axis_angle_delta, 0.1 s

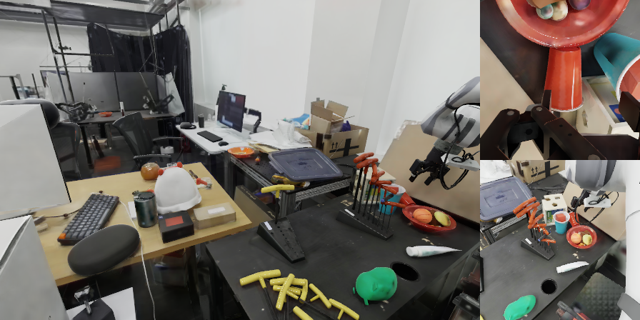R 442 -605 156, 29 2 -96, 64 74 21, 71. Camera 251 600 611, 71 -61 -36, -65 -76 1

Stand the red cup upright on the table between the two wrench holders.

position: 0.1 -0.6 -2.6; rotation: 0.41 -0.89 -0.22 3.8; gripper: 7.1
